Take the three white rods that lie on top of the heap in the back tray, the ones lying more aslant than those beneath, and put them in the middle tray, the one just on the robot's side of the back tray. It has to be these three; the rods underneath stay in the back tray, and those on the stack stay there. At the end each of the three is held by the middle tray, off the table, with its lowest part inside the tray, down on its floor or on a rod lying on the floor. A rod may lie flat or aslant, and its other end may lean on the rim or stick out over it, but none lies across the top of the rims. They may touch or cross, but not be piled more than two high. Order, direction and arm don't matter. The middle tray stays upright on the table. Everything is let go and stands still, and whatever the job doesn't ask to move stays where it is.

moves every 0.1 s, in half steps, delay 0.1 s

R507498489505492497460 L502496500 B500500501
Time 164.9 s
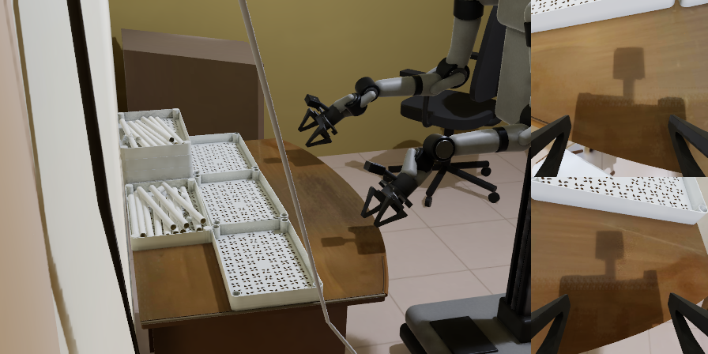C523 R527687778422563497478478595089e646637793 L562691640430566471480520596089e674637677

R517502477508482494460 L504494499
R531502456515466487460 L508490500
R541500448522456485480 L513490499
R548494435529446482500 L518488500
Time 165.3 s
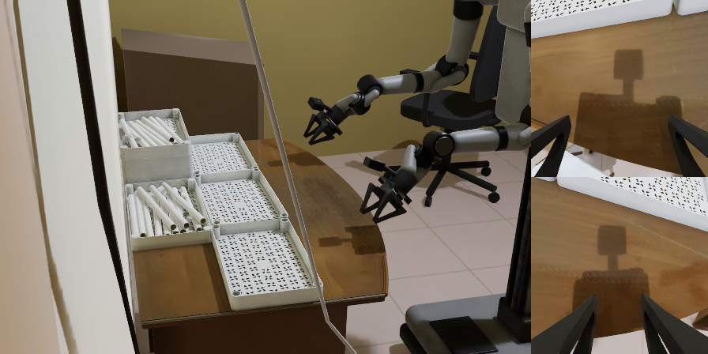C523 R532687771427568490462473588037e645634798 L561688641429565471480520596089e674638677

R548488433533440481500 L521488499
R547486431533436481500 L523482497e523510509
R543484436533438481500 L526478496e523510509
R543482436533440481500 L527478500
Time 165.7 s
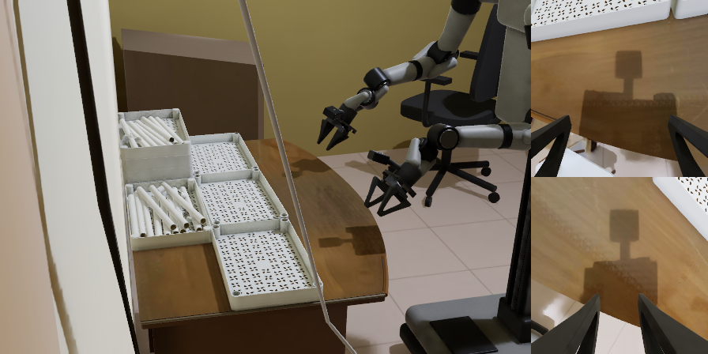C523 R543686755446581478425465556034e638625808 L564684641430565471479521596089e678639677

R544480434533438483500 L523476507
R541482436533438483500 L523478507
R541484436533438481500 L522480501
R539480429533440483500 L521486499
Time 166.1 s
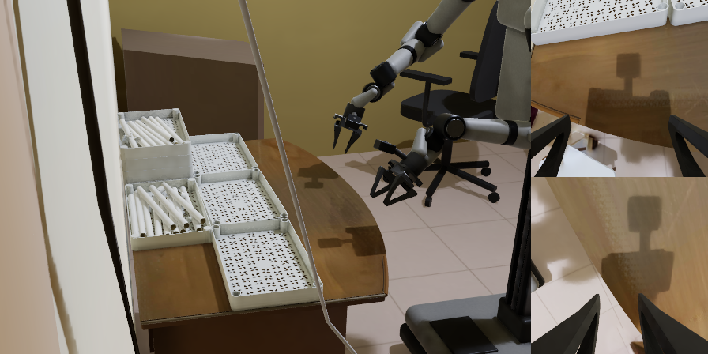C523 R554685742469593480405470508034e626610808 L568677642430565471479520596089e681640678

R540474415531438482500 L518486500
R537478420524444483500 L516490502
R532480433522452486500 L515494499
R522488456514468491500 L513500499
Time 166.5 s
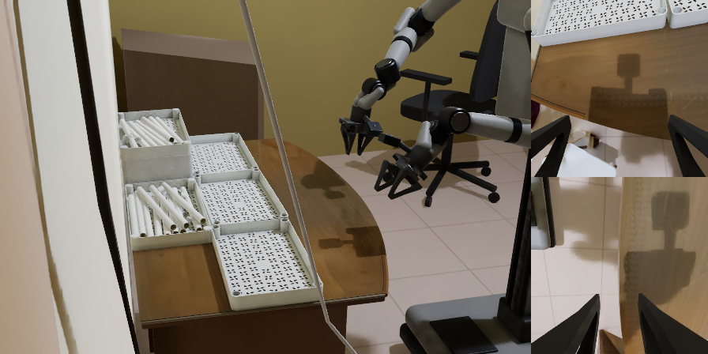C523 R563682728488599491408485465034e617599799 L570674643430565471479520596089e683640677

R517496471510478494500 L511500498
R511500486505490495500 L508504500
R508502494 L506504499
R505504497 L504506499
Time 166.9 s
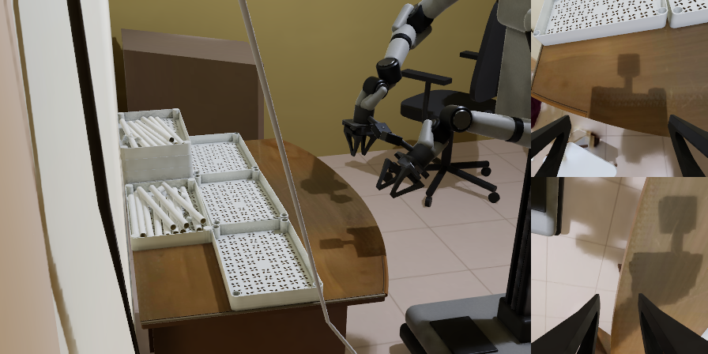C523 R565680724492600495412490453034e614596794 L571673643430565471479521596089e684640677

R505502497 L504506499
R505502497 L504506499
R505502497 L504504499
R505502497 L504504499
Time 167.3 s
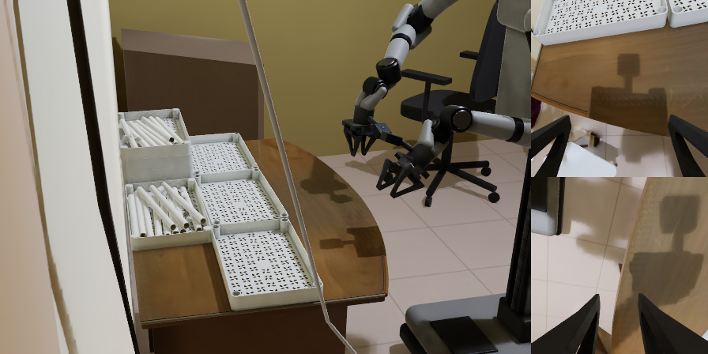C523 R565681724492600496412491453034e614596794 L571673643430565471479521596089e684640677

R504502499 L502504498
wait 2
B505501500
B510501500
B514502500
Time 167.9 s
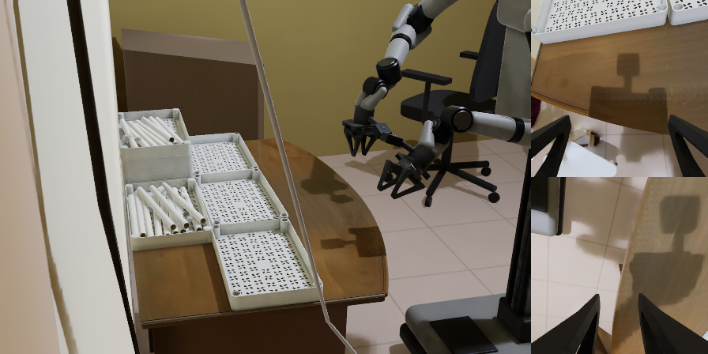C523 R565681724492600496412491453034e614596794 L571673642430565471479521596089e684640677

B518503500
B519504500
B519504500
B519504500
